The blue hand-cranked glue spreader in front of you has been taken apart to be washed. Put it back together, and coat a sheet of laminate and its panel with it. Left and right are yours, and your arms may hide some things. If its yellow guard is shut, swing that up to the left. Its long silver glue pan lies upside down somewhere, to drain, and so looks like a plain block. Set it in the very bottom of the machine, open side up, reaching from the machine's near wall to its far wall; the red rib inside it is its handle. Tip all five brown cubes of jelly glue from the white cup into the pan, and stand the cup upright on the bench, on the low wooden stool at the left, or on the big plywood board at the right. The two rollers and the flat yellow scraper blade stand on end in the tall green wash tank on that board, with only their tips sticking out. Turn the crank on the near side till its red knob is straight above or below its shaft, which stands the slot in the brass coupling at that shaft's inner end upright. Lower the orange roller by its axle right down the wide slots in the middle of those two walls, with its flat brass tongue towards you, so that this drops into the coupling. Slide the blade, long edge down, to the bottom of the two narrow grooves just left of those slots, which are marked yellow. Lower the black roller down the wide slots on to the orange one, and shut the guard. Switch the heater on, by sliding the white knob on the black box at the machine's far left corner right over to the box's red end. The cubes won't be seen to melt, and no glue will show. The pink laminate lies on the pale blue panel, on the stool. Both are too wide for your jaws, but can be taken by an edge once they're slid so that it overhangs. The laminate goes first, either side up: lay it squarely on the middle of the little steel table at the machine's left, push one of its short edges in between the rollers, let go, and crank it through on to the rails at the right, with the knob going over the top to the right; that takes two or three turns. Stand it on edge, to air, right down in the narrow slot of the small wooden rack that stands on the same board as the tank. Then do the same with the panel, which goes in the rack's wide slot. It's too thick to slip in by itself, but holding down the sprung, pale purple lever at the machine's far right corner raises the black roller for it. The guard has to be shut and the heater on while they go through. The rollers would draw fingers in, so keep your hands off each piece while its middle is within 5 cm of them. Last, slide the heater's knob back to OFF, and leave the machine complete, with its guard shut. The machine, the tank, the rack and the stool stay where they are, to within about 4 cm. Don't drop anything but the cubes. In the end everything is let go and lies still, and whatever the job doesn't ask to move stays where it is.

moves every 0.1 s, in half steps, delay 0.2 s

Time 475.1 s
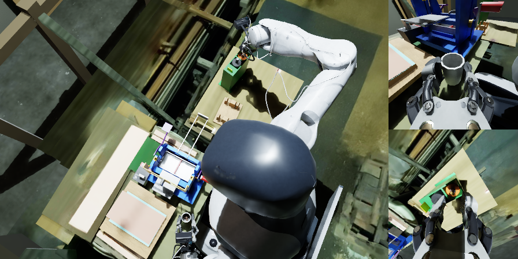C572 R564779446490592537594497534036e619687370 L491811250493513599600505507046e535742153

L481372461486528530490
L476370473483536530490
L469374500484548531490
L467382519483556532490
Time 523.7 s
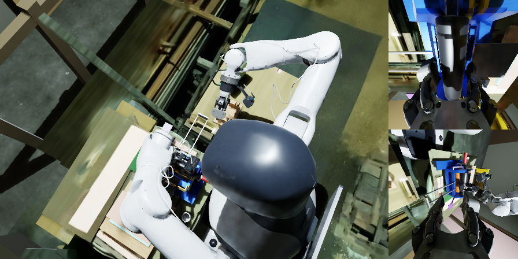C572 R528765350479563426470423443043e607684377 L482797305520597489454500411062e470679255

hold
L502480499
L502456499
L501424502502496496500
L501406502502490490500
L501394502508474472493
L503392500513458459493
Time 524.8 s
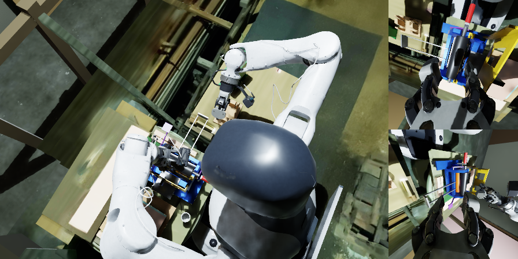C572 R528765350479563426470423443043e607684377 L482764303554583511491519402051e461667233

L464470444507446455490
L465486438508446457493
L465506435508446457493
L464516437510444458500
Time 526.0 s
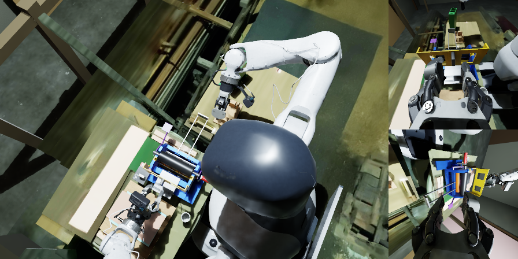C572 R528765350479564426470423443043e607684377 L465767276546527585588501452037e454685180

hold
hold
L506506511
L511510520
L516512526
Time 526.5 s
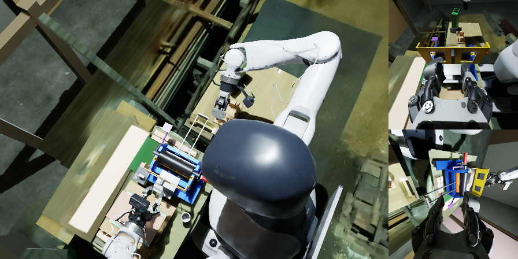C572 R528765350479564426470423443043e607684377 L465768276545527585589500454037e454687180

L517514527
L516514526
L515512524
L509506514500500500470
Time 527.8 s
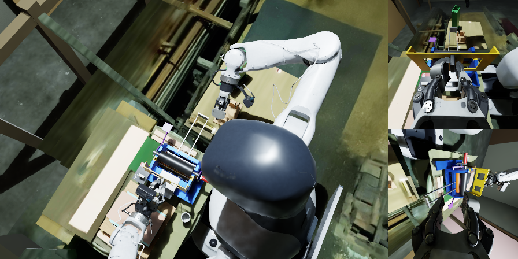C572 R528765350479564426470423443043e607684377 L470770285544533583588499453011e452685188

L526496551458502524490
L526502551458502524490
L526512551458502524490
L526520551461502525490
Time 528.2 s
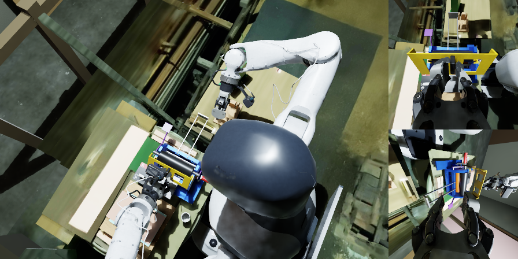C572 R528765350479564426470423443043e607684377 L476769295537562569589498454011e454672199

L524528545461502525490
L521534542459502523490
L517534533466502518490
L513530525471502516490e520506574
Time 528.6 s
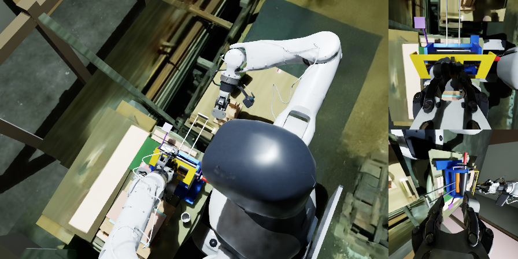C572 R528765350479564426470423443043e607684377 L481774305525585547589499454011e458664219

L507524515480500511490e511510548
L506518511489500506490
L501510504
hold
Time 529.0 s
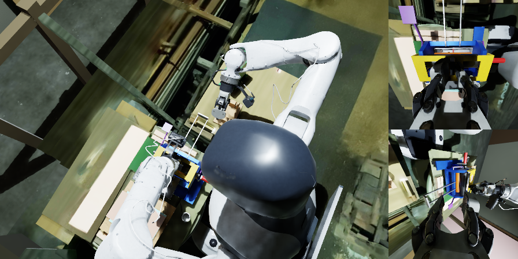C572 R528765350479564426470423443043e607684377 L483779308519592534588499453011e462664231

hold
hold
L499502498498500501517
L499502498498500501517
L499500498500500500514
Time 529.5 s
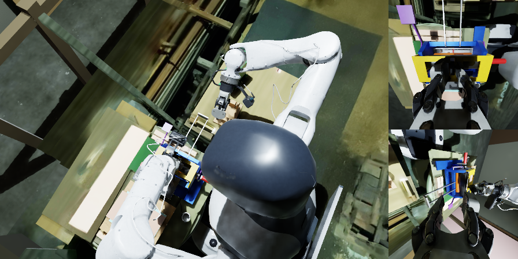C572 R528765350479564426470423443043e607684377 L483780309518593533588499453012e462664233

hold
hold
hold
hold
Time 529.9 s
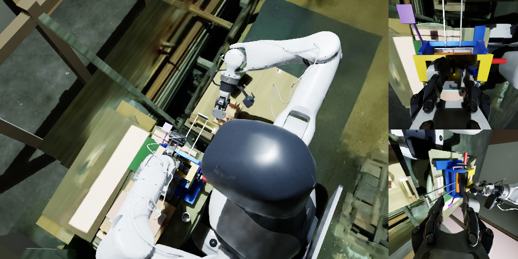C572 R528765350479564426470423443043e607684377 L482780309518593533588499453026e462663231

L495478491
L490456482
L469438471494476489500
L453432461488454476500
L432474465486440473500
L422520474481434474500
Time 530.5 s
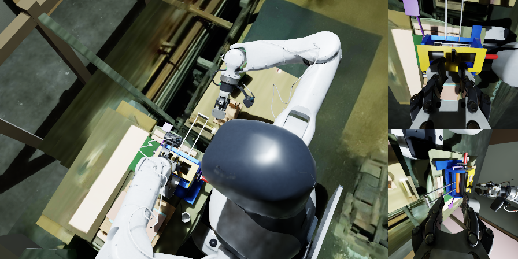C572 R528765350479564426470423443043e607684377 L478769302522592532594489468026e462660225

L420546472480432475500
L419548474481430477500e466550481
L419550474481430480500e468554480
L420552478482430481500
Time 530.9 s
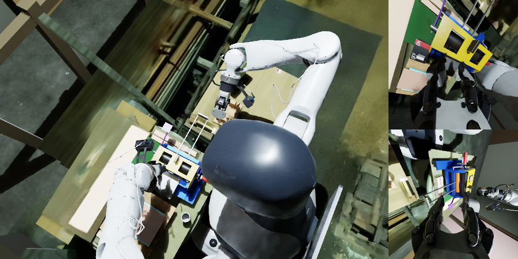C572 R528765350479564426470423443043e607684377 L462775297523592531594471518026e457665219

L419556484483430483500
L418562485484428484500
L437576495484432484500
L454588507487434485500
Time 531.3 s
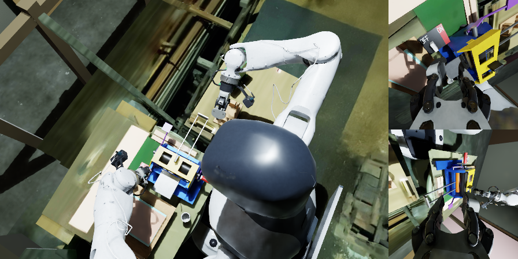C572 R528765350479564426470423443043e607684377 L446786294519593530567465565026e453676218

L482584510492464491500
L497576503497492497500
L507550512
L511532520
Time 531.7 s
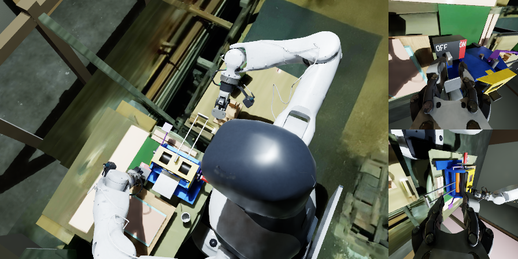C572 R528765350479564426470423443043e607684377 L440802295517594530544465583026e450687222

L515514531
L518504534
L518498534
L517498533e512492534
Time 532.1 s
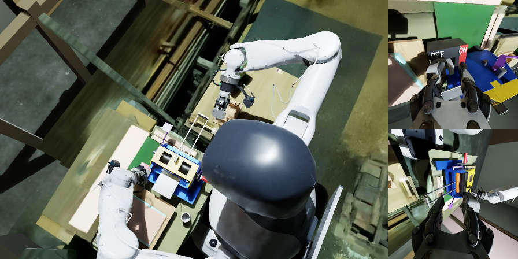C572 R528765350479564426470423443043e607684377 L442806299517594530544466583026e451691226

L512498521e509490526
L504498507
L504498507
L504498507
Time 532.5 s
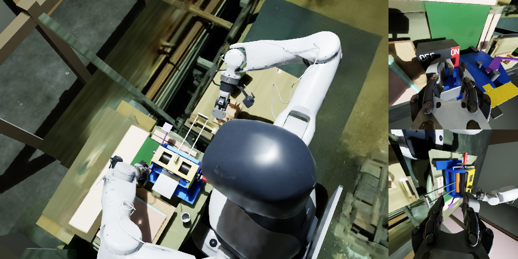C572 R528765350479564426470423443043e607684377 L443806302517594529544466583028e452690230

L504498507
L504498507
L504496507
L504496507
L501478502
L498458494
L462452479505508509500
L429458467508516519500
L420486459510530528490
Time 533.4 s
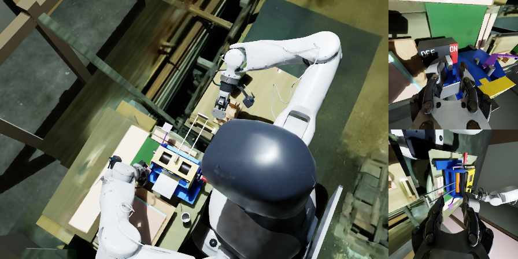C572 R528765350479564426470423443043e607684377 L441800301515594531547466581028e452687227

L430510462509542534490
L444528460507550533485
L451530463507556533490
L451528460505558532490
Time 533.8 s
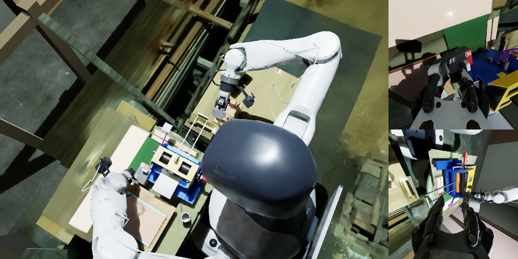C572 R528765350479564426470423443043e607684377 L427800293503594535575474560015e451684223

L453526456504558527495
L453520453501558523493
L454518447499560521500
L459516453500552516500
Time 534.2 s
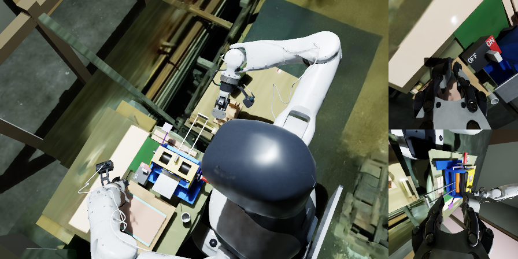C572 R528765350479564426470423443043e607684377 L418805285501592538598491520000e451686223

L467516457498542510500
L476516471497530505500
L482516481497520503500
L492510494498510501500
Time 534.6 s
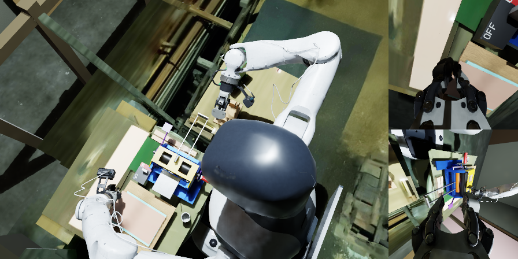C572 R528765350479564426470423443043e607684377 L411808277506593537599499487000e450689223

L496504498
hold
hold
L500514500
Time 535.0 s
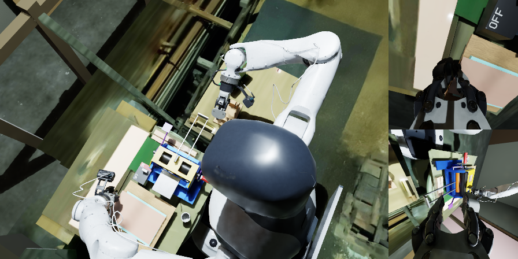C572 R528765350479564426470423443043e607684377 L410809276507593536599499483000e450693223

L499526498
L500532497
L500530500
L506522501
L512514498
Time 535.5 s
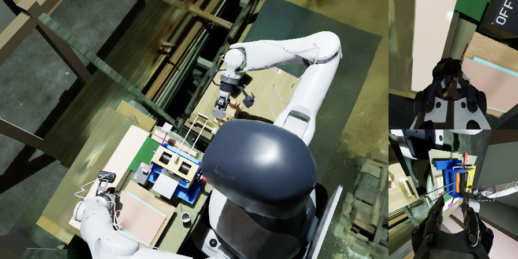C572 R528765350479564426470423443043e607684377 L410815275507593535599499483000e450696224

L516506494
L520502489
L518498488
L518500488e501480504
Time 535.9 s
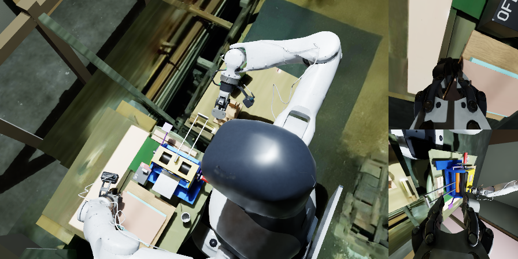C572 R528765350479564426470423443043e607684377 L413817274507593536599499483000e450696224

L520500489e502482506
L521502488
L526500494
L530500496
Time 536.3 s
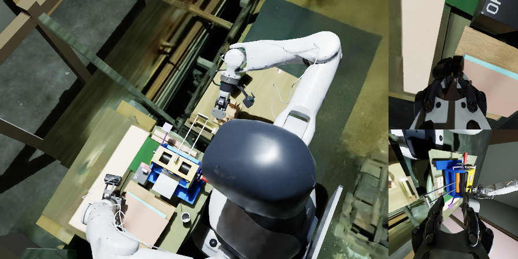C572 R528765350479564426470423443043e607684377 L416817272507593536599500483000e450693224

L536502496
L537502495
L537504495
L537504495
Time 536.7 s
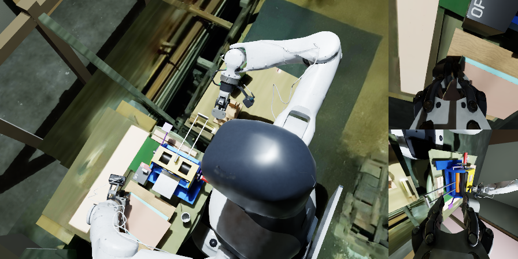C572 R528765350479564426470423443043e607684377 L422816272506593536599500483000e450690223

L535502495
L536500494
L535500492
L533500493
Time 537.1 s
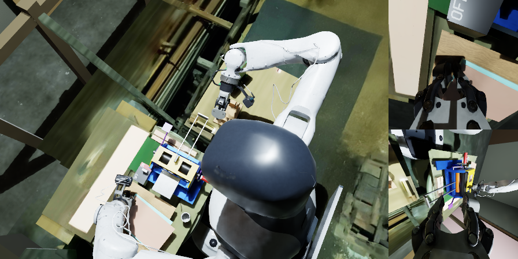C572 R528765350479564426470423443043e607684377 L429817272506593536598500483000e450688223

L532502492
L534500491
L534500491
L534500491
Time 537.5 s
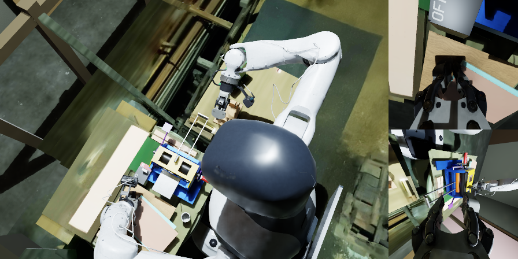C572 R528765350479564426470423443043e607684377 L435817271506593536598500483000e451686222

L521502493
L509500495
hold
hold
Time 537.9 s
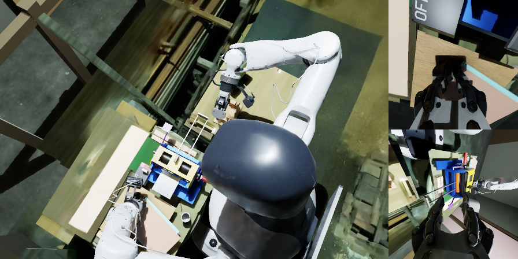C572 R528765350479564426470423443043e607684377 L439817270507593536598500482000e451684222

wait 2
L497482500
L494462499
L501436486513502487514
L512422467524506473507
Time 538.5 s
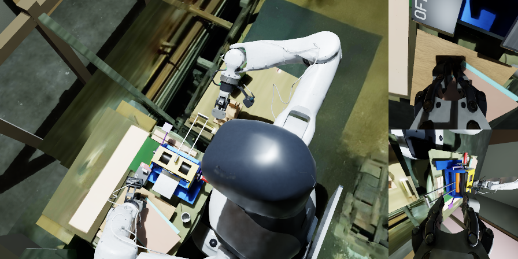C572 R528765350479564426470423443043e607684377 L439814270507593535598499483000e451682218

L516430440534508472506
L521440431543510477500e502508367
L526458424544508487505e509522360
L524466428544504500505
